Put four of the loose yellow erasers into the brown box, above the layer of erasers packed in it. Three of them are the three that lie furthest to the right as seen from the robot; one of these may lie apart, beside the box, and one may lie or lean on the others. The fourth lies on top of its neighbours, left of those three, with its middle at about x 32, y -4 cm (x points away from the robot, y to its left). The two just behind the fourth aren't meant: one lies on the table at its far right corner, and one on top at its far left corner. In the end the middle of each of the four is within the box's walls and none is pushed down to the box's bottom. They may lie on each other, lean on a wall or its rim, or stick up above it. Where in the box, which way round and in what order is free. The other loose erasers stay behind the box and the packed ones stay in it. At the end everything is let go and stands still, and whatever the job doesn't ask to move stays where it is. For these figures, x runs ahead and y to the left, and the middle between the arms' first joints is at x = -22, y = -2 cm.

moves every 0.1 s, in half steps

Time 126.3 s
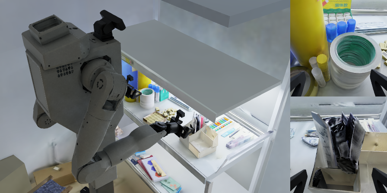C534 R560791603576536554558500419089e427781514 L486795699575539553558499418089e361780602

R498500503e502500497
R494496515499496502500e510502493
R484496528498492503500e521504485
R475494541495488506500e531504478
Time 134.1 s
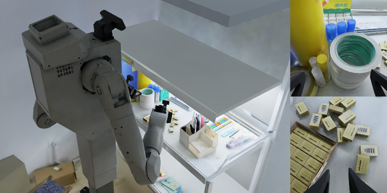C534 R530813647520574564596500471026e496779505 L486795699575539553558499418090e361780602

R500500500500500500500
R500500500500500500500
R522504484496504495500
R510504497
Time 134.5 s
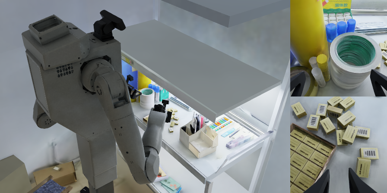C534 R531814647522574563595497469026e494780507 L486795699575539553558499418090e361780602

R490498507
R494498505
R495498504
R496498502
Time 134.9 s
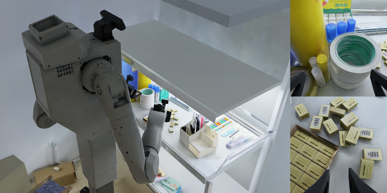C534 R530813648521574563595498470026e494781508 L486795699575539553558499418090e361780602

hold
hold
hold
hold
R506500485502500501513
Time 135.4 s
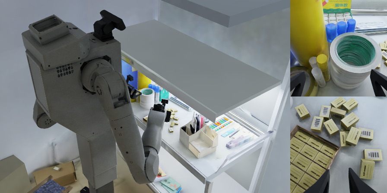C534 R530813648521574564595499470029e494780507 L486795699575539553558499418090e361780602

R512500469502498501513
R518500456500498503527
R528504449498500499520e539464447
R524504458498502499511e543462452
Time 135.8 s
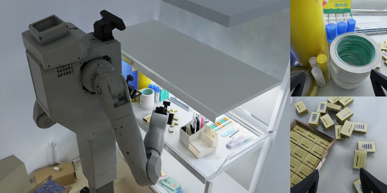C534 R531813641518573565596502471057e497777501 L486795699575539553558499418090e361780602

R516502465
R518498479
R511496485
R508500486e531474478
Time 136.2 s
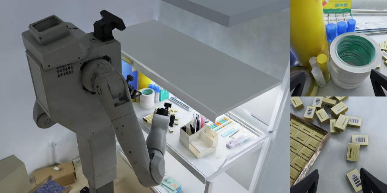C534 R533813638519574565596501471057e501773497 L486795699575539553558499418090e361780602

R507500483502498501500e538470476
R517500477
R527494480
R515496486
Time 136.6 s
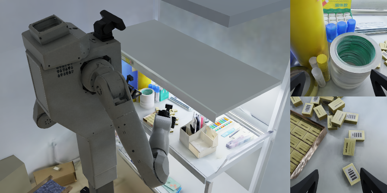C534 R534813635518573566596502472057e506769492 L486795699575539553558499418090e361780602

R506498492e521482488
R505500494e520484493
R506500495
R511496498
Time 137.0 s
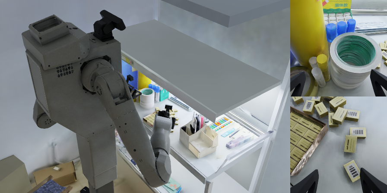C534 R533813634517574565596503472057e508767491 L486795699575539553558499418090e361780602

R510496500
R508496499
R507496500
R504500498
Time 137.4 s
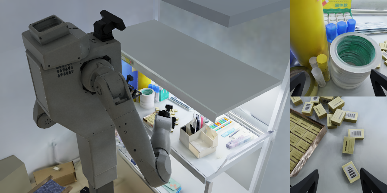C534 R534813634518573566596502472057e508767491 L486795699575539553558499418090e361780602

hold
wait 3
R502504501493490500500
R503510502484478501500
R514510505483472500494
